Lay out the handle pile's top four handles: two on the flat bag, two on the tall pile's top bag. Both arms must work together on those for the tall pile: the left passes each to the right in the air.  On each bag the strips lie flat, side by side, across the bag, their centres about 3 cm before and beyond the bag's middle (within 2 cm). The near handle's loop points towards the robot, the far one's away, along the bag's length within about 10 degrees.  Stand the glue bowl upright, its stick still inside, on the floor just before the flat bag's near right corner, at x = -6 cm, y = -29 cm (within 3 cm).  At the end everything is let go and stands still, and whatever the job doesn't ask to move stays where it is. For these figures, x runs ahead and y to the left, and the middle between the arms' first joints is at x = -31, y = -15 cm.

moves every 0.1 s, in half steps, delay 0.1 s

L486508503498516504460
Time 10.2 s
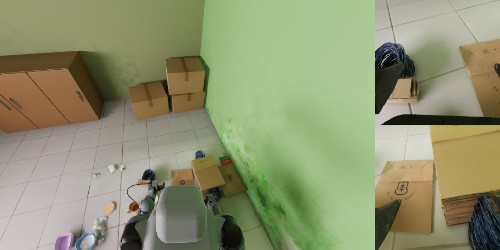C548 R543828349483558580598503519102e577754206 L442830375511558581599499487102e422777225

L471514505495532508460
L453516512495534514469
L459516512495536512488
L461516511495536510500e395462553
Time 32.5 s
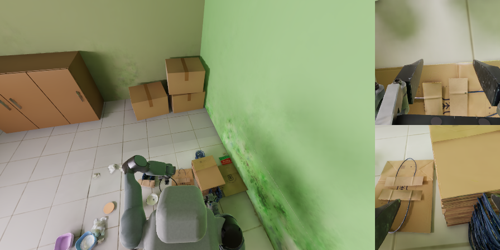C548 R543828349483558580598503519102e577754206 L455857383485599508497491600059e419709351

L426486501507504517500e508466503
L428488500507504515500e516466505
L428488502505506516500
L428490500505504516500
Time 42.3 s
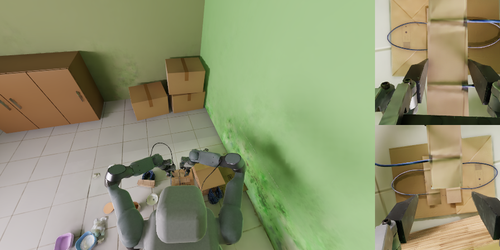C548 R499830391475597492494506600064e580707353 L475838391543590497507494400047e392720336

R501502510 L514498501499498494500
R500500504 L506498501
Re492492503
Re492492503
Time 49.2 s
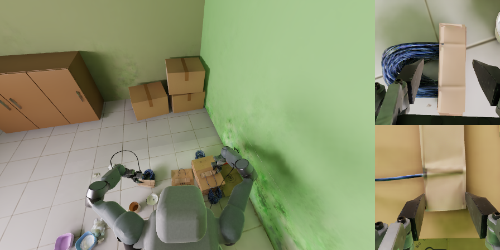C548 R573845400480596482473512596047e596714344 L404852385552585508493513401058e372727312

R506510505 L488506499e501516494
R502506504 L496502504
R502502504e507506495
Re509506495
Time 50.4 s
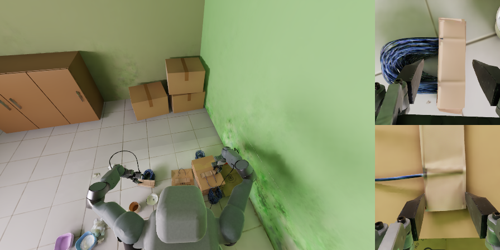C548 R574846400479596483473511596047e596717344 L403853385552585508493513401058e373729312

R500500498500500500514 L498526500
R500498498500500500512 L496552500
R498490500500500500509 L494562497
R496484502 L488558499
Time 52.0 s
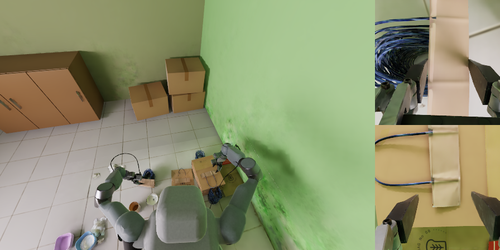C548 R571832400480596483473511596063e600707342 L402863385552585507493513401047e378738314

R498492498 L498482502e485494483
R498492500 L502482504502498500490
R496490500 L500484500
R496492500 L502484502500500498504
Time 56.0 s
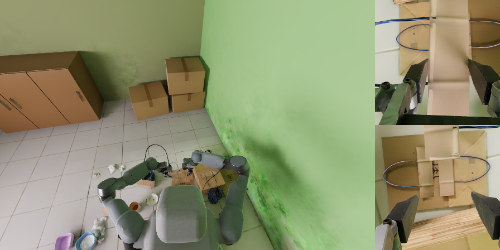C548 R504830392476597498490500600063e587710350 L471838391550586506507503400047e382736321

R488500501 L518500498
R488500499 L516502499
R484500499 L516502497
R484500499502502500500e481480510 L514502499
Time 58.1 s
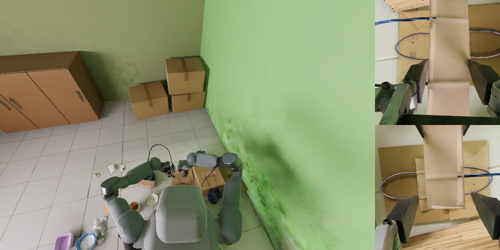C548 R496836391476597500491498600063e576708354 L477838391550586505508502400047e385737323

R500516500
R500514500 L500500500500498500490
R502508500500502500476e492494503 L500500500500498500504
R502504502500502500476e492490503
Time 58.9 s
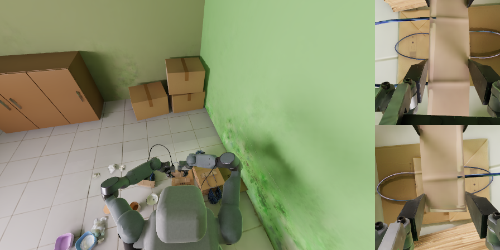C548 R495838391476597501492498600047e574708355 L477838391550586506508502400047e385738323

hold
hold
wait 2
L500500500500500500514
L500500500500500500513
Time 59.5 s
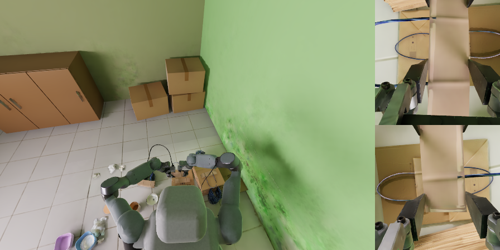C548 R495838391476597501492497600047e574708355 L477838391550586506508502400048e385738323

L500500500500500500509
R494498499
R494498499
R496498502
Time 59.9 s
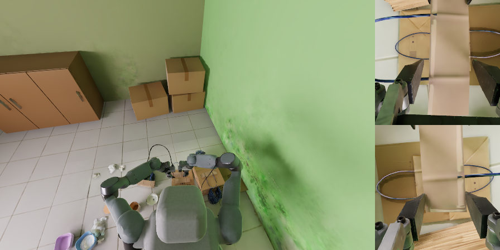C548 R496838391476597501492498600047e574708354 L477838391550586506508502400058e385737323

R496498502
R496498502 L492480499
R498498500 L484460499
R525498508 L461454505500500500476
R551498517498498500490 L446462503500500500476
R570502524498496498490 L437488490502498500484
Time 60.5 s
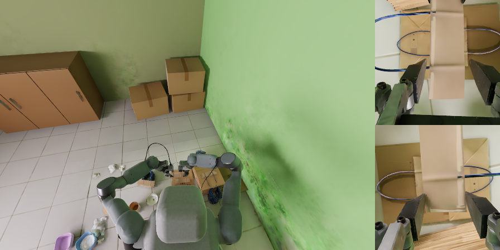C548 R498838392475597500491498600047e575708354 L472831390550587505508501400045e381734320

R570502526 L442506477502498500495
R570500526500498498490 L450524457
R570500524500496498490 L456530452500498498500
R570500524500496498490 L458534448502498498500
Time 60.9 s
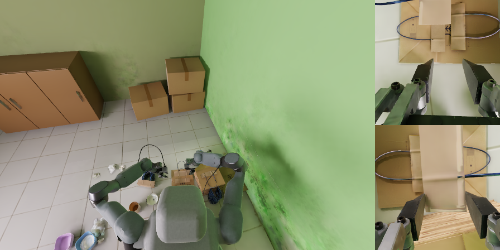C548 R513838397476597498488499599047e581706352 L459834384550586507509503400035e374731311

R570502524498496498490 L459534446502498498500
R570502524498496500490 L463534444502498498500
R570502526500496500490 L463536444502496498500e477504448
R574502525500496498490 L465536443e479504448
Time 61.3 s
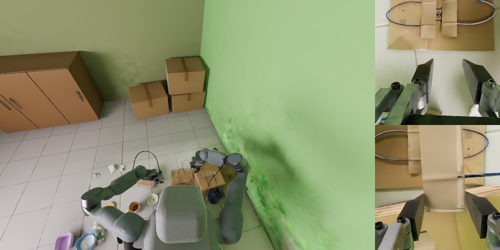C548 R524838401476597496484500599047e584705351 L451839376551586510511505401035e369730303

R570502524500494498490 L465534445502496496500
R570502524498494498490e519516490 L466532449504496496500
R572504525e519520490 L463536444502496498500
R566504524500498500490 L467536445
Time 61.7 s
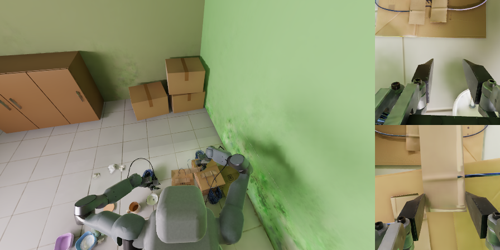C548 R538838405477597494479501598047e588706349 L444846365552584513514507401035e365730293

R566502524500496500490 L463536442502496498500
R570504522498496498490 L465536445
R574506523498496498490 L463540440500496498500
R574506525 L465538445502496498500
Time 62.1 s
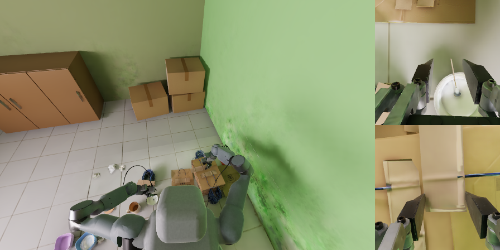C548 R551838410476597492475502597047e589710348 L437854354554583517517509402035e362728286

R572508525500498498490 L459540442502496500500
R547506514 L475524464
R539510512 L479520470500498500500
R537512509498498498490 L480520472
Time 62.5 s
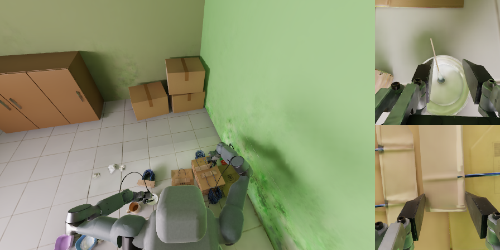C548 R561839413477597492474502597047e589713348 L431859346554582519518510402035e361727282

R543512512 L473526461500498500500
R525506510e500522496 L484516478
R516512505e500524496 L485512483
R508518505 L487512485
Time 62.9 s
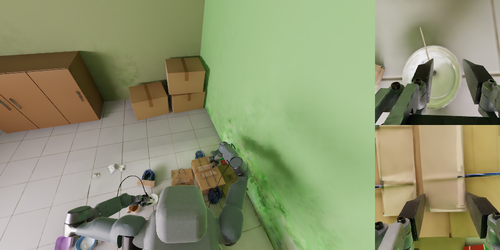C548 R567842415478597491473502596047e588718348 L428863341554582520519511402035e361727281

R510520501 L484514480
R508516503 L485510485500498500500
R508514503 L489508487
R506514501 L489510487
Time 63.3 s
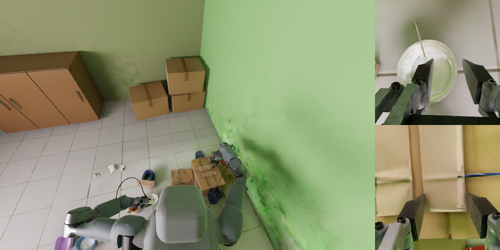C548 R568845416478597491473503596047e586721348 L426864338554581520520511403035e361727280

R506512501 L489510487
R506512501 L489510487
R504508500 L493506491
R502504500 L496502498
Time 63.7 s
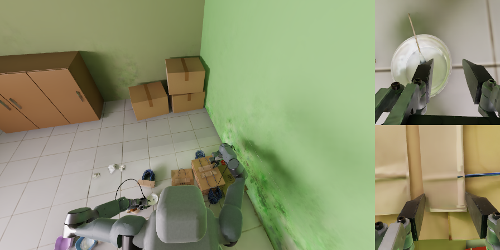C548 R569847416478597491473503596047e585723348 L425866336554581520520511403035e361727279

hold
hold
hold
hold
R500500498500498500514 L508524503
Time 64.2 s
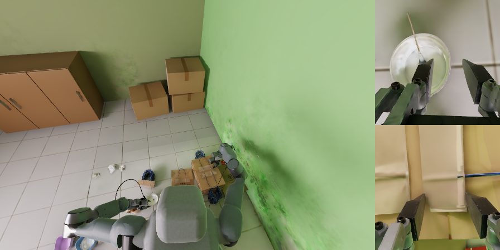C548 R569847416478597491474503596047e585724348 L425866336554581520520511403035e361729280

R500498498500498500512 L519550508
R500480498500500500509 L524562504
R500462498 L514562503
R496448496 L500552500
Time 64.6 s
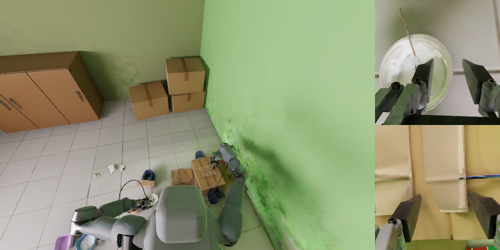C548 R569845416478597491473503596058e586721348 L428875337555581520520511403035e364734283

R487444489 L498540498
R480442482 L496522498500498500472
R478446480 L500508498500500500472
R483468484 L500502498500500500482
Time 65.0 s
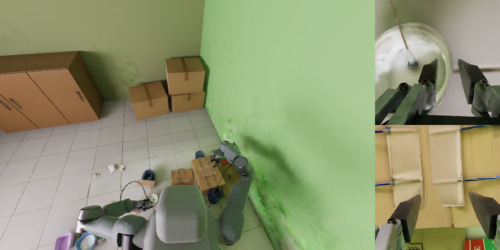C548 R567832413478597491474503597058e593710346 L428882337554581521520511403008e366739285

R485474485 L502494500500500500492
R487474483 L502486500
R487472487e523482486 L502484500
R489480489e519490488 L502486502
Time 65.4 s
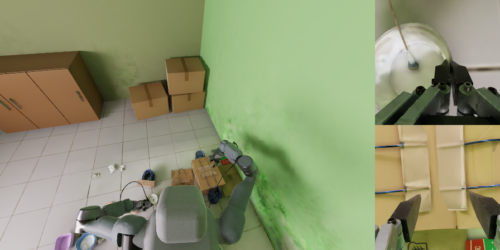C548 R565828411478597491474503596058e597705344 L428880337554582520520511403003e366739285

R491488493 L504484504
R496494500 L502482504
L502482504
L504482502
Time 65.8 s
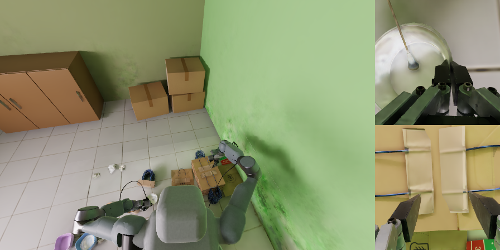C548 R563826409478597491473503596058e599704343 L428877337554582520520511403003e364736284

L504482504
L504484504
L502490504
L502494504
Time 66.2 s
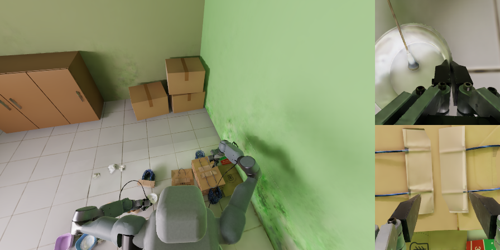C548 R563826410478597491473503596058e599704343 L428875337554582520520511403003e364734283

L502496504
L502498504
hold
hold
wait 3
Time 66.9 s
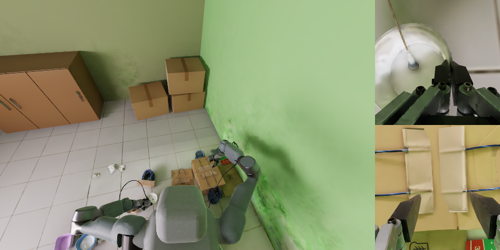C548 R563826410478597491473503596058e599704343 L428874337554582521520511403003e364734283

L527498494
L551498489500504500498
L574496483500508498498
L574498481500506498498
L572498480500506498498
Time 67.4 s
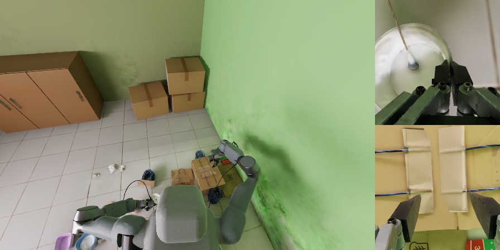C548 R563826410478597491473503596058e599704343 L438874336554582520518512402003e365736284

L572498476498508498498
L572498478498508498498
L572498480500508498498
L572498480500508500498e514528501
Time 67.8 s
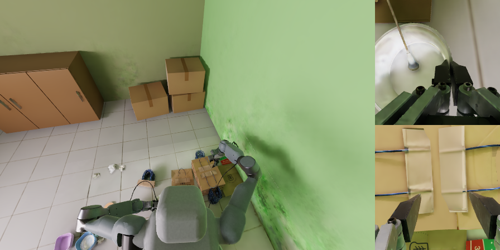C548 R563826410478597491473503596058e599704343 L453874332556581517513511401003e367741286

L572498480500508500498e516530501
L576496483500508498498
L572496482500508498498
L570496482500508498498
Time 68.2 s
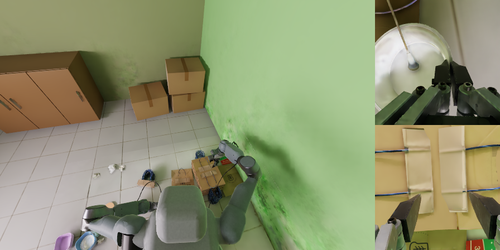C548 R563826410478597491473503596058e599704343 L466874330556582514508511401003e370746288

L570498482500508498498
L572498482500508498498
L572498482500508500498
L570498484500510500498
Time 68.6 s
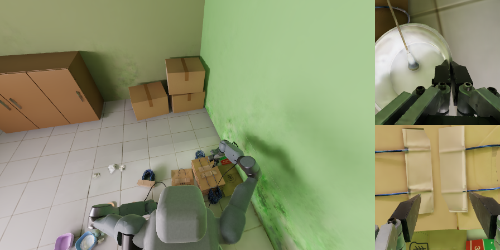C548 R563826410478597491473503596058e599704343 L479873326557582511503511401003e375751291

L572496486500510498498
L567498488500508500498e532536507
L568498486500508500498e534538505
L572498486500506498498
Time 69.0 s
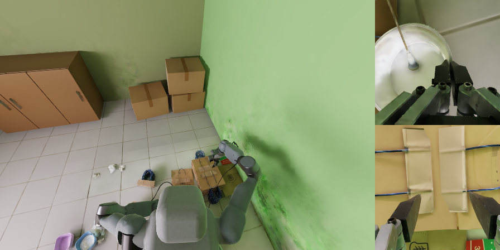C548 R563826410478597491473503596058e599704343 L495873324557582507496511401003e382759295

L571498488500508498498
L567502488500508500498
L567502490500508500498
L567502492500506500498
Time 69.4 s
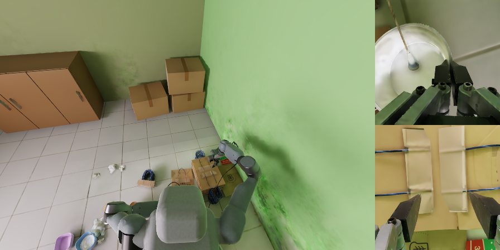C548 R563826410478597491473503596058e599704343 L508873322558581504492511401003e389765298

L565504494500506500498
L567510494500506500498
L565514496500506500498
L552526499
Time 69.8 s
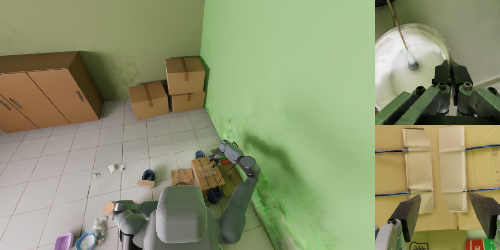C548 R563826410478597491473503596058e599704343 L524874321559581501487511401003e400771302

L538540501
L518542500
L507536495
L498520498500502502522
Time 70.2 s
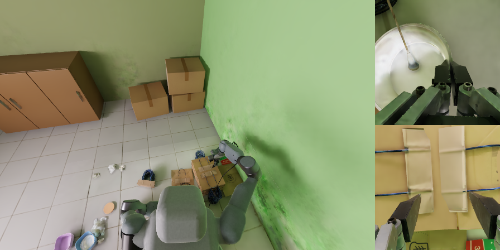C548 R563826410478597491473503596058e599704343 L529879321559581501487511402003e407775303

L498506496500502502522
L500478496500502500517e491500491
L501458492500500500505e481494490
L499440492500498498517
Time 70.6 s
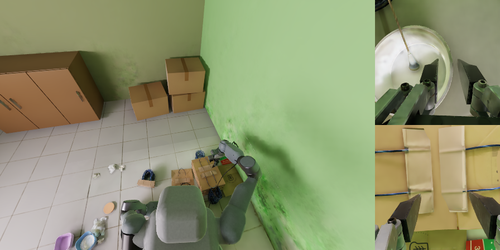C548 R563826410478597491473503596058e599704343 L529879321558582501486511402023e407775303

L499430488500500498517
L494426495502502498511
L492426495
L484430497
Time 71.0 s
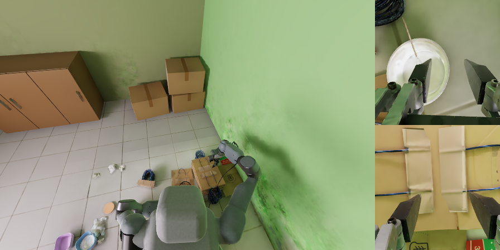C548 R563826410478597491473503596058e599704343 L527866320558582501486511402039e401771303

L482430498
L490456499
L500484500
hold
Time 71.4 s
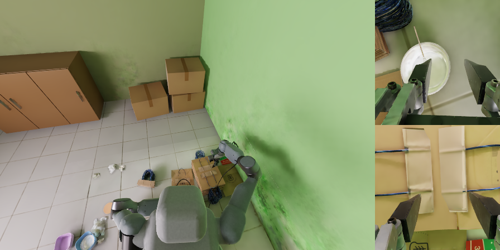C548 R563826410478597491473503596058e599704343 L524855320558581501486512402039e395767303

hold
hold
hold
hold
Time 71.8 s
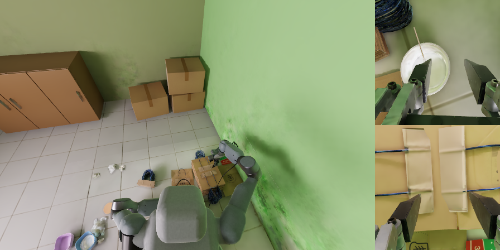C548 R563826410478597491473503596058e599704343 L524855320558581501486512402039e395767303

hold
hold
hold
hold
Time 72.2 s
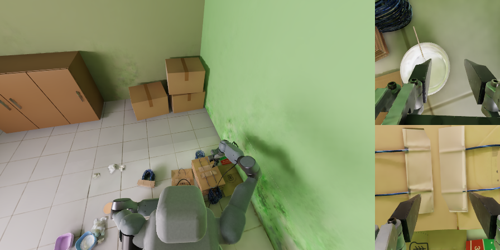C548 R563826410478597491473503596058e599704343 L524855320558581501486512402039e395767303

hold
hold
hold
hold
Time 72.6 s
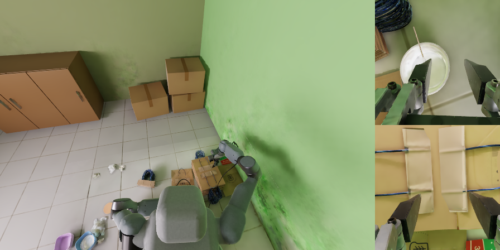C548 R563826410478597491473503596058e599704343 L524855320558581501486512402039e395767303

done
